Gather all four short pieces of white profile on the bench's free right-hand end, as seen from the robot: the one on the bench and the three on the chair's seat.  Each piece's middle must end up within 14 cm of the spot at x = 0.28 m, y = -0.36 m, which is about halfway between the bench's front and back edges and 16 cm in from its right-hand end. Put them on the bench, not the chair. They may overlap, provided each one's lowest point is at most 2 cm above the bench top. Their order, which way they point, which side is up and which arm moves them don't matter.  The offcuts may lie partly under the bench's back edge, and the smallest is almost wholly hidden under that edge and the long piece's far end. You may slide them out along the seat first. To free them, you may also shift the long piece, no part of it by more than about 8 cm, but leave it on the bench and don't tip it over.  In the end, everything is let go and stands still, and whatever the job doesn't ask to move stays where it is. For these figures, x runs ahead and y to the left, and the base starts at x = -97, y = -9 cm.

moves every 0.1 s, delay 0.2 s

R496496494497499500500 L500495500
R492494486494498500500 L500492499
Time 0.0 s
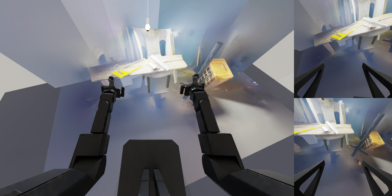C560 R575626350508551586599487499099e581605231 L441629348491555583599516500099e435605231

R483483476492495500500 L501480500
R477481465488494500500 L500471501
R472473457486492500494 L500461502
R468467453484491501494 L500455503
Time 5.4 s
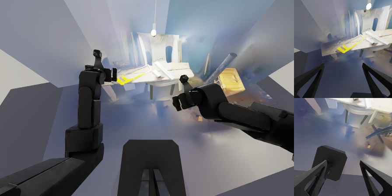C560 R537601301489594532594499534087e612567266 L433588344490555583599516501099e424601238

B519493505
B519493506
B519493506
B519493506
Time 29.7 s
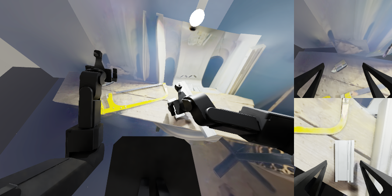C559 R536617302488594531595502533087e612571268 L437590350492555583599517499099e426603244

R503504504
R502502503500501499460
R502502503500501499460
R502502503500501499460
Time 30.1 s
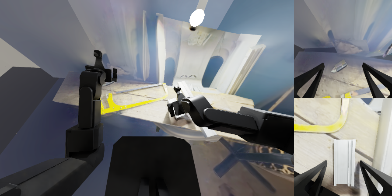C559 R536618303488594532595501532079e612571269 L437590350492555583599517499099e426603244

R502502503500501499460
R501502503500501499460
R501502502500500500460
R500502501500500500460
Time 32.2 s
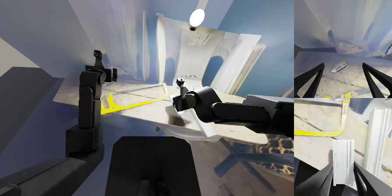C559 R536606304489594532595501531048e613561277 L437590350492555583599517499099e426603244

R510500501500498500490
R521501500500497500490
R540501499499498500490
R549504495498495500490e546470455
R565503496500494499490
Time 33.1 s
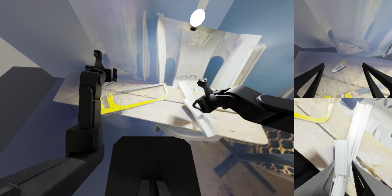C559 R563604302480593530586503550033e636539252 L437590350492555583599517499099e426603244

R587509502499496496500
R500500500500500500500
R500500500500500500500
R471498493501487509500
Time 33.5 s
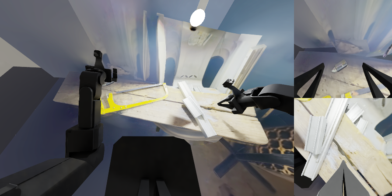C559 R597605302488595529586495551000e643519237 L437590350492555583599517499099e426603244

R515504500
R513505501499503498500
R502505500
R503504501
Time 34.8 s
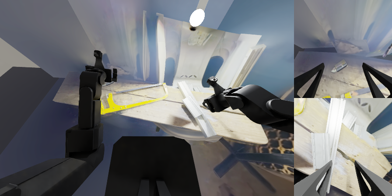C559 R568601302503592539590481539068e635541254 L437590350492555583599517499099e426603244

R475500497501500500509
R488501497500500499505
R490501498
R495501499
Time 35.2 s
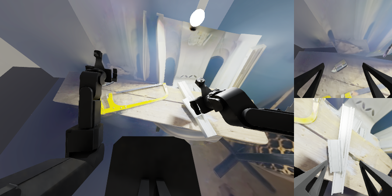C559 R561601302508591540591477535084e628551263 L437590350492555583599517499099e426603244

R496501499
R496501498
R496501498
R496501499
R496501499
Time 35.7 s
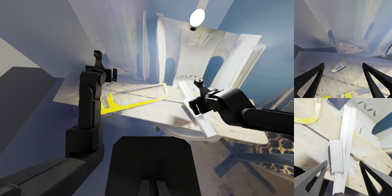C559 R560601302507591540590477536085e627551264 L437590350492555583599517499099e426603244

R497501499
hold
hold
hold
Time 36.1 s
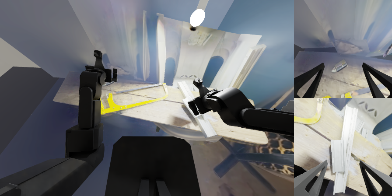C559 R559601302507592540590478537085e627552265 L437590350492555583599517499099e426603244

hold
R496506500501498500500
R493511500501497500500
R494518500
R498523499499499499500
R504526499e499503501
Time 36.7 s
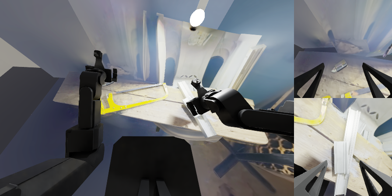C559 R556602302504591542589478539085e626553266 L437590350492555583599517499099e426603244

R507526499e500500501
R509520501
R510515503
R508511501
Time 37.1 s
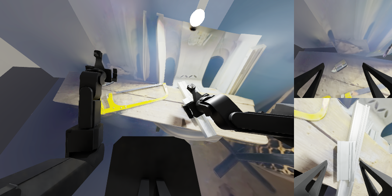C559 R556609302503591541588479541085e625554266 L437590350492555583599517499099e426603244

R508509499
R506508498
R506508498
R506507498
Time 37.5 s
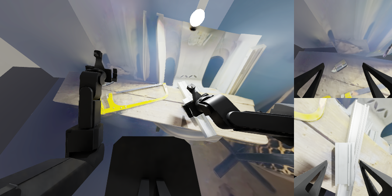C559 R556610303503591542589478541085e625555266 L437590350492555583599517499099e426603244

R506507497
R505506498
R503504499
R503502500
R502501500
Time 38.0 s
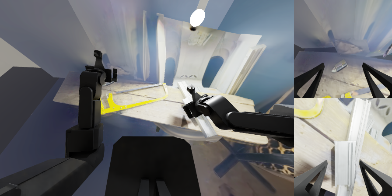C559 R557612302504591541589478540085e625555266 L437590350492555583599517499099e426603244

hold
hold
hold
hold
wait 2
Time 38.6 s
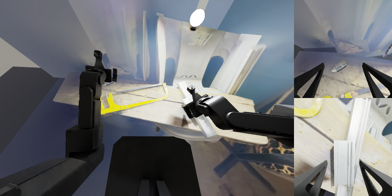C559 R557612302505591541589478540085e625555266 L437590350492555583599517499099e426603244

R500501500500500500460
R500501500500500500460
R500501500500500500460
R500501500500500500460
R500501500500500500460
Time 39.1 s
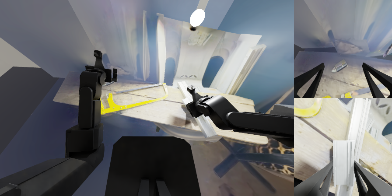C559 R557612302505591540589478540049e625555265 L437590350492555583599517499099e426603244

R500501500500500500460
R500501500500500500460
R500494501500500502490
R500487501499500503490
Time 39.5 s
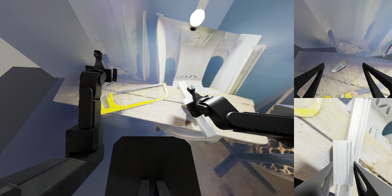C559 R557612302505591540589478540049e626554265 L437590350492555583599517499099e426603244

R502480502496500509490
R500474505494499517490
R505472512500501513490
R506479511502501508490
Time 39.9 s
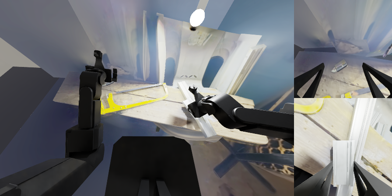C559 R557609300492595530590495542049e629550262 L437590350492555583599517499099e426603244

R496490503500499505490
R498494503
R497496502
R497497501
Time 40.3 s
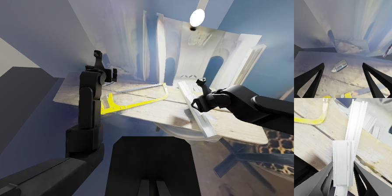C559 R560604302486594531591500541049e633545257 L437590350492555583599517499099e426603244

R497497501
R497497501
R497497501
R498498501
R498499501
hold
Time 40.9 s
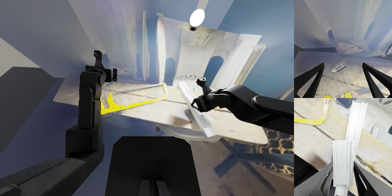C559 R559604302486594531591500541049e633544257 L437590350492555583599517499099e426603244

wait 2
R508501501500498500490
R516501501
R539503501499498499490
R551506500499496499490
R573509500499497496490
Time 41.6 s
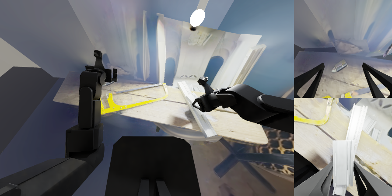C559 R561602302479593531587503549048e636538252 L437590350492555583599517499099e426603244

R579510500498496496490
R586511501498497495490
R586511501498497496490
R585510500498497497490
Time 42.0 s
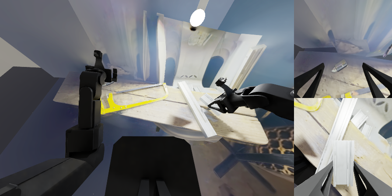C559 R585603301476593529580502560048e642521238 L437590350492555583599517499099e426603244

R586510500499497496490
R580511501499497495490
R573511501499499496490
R552517503500501498490
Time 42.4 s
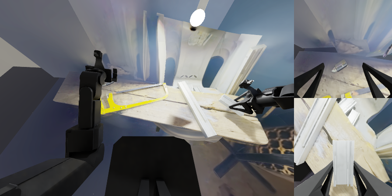C559 R612605300473593525572502570048e643512232 L437590350492555583599517499099e426603244

R537523504500502498490
R516528500
R504531499
R501528494497501500490
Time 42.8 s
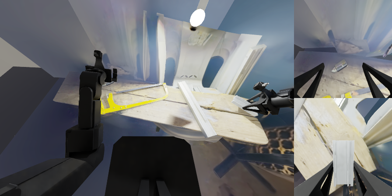C559 R627610302475593527571499571048e643514233 L437590350492555583599517499099e426603244

R503523493497502499490
R503515495
R502511494
R502509495498500500520
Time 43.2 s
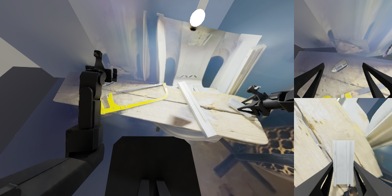C559 R626615302475593526571499570048e643517235 L437590350492555583599517499099e426603244

R502509494498500500520
R502509495498501500518
R502509495
R501507495
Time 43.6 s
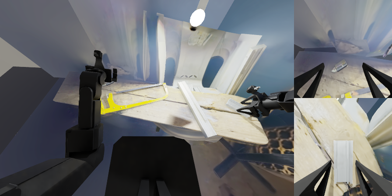C559 R627616302476593526571499570066e643517236 L437590350492555583599517499099e426603244

R501504497
R501503499
R501502500
hold
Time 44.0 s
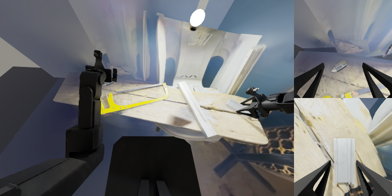C559 R627618301476594525571500570066e643518236 L437590350492555583599517499099e426603244

hold
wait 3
R499494499
R499486500
R498473502
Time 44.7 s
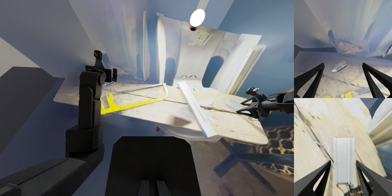C559 R627618301476594525572500570066e643518236 L437590350492555583599517499099e426603244

R496460504
R482464514504504499500
R466476519504507500500
R440488520502507502507
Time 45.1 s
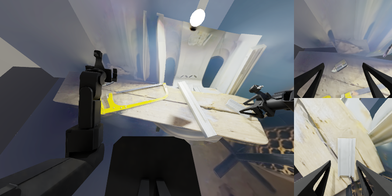C559 R626609301479595524576500565066e643515234 L437590350492555583599517499099e426603244

R426492525503509502507
R414492528504508504508
R413490526503507505505
R416489526504508504506
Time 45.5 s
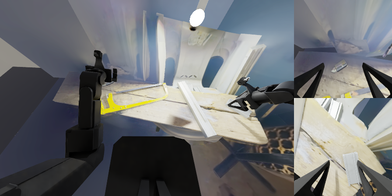C559 R605609308486595527587499549074e642521239 L437590350492555583599517499099e426603244

R419488527504509503500e482555538
R424489524504507503506e476555539
R430491521504507505500
R451494513502505502500
